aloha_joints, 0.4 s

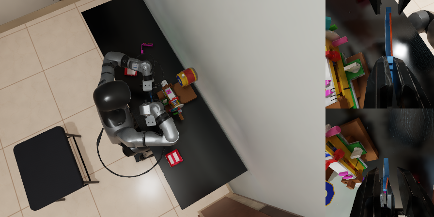R joints -99 -46 63 -35 -23 -59 70, 171 -8 172, 23 27 -94, -93 35 -13, 21. L joints -49 74 -38 -26 -36 18 -67, 197 52 151, -19 -73 -66, -93 35 -12, 6. Camera 87 -322 1257, 12 25 -96, 90 -44 0
[-0.852, 1.288, -0.656, -0.459, -0.627, 0.309, -1.163, 0.08, -1.719, -0.809, 1.106, -0.607, -0.398, -1.033, 1.214, 0.27]

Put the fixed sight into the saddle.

[-0.852, 1.287, -0.656, -0.459, -0.627, 0.309, -1.163, 0.00, -1.687, -0.784, 1.116, -0.594, -0.446, -1.034, 1.211, 0.27]
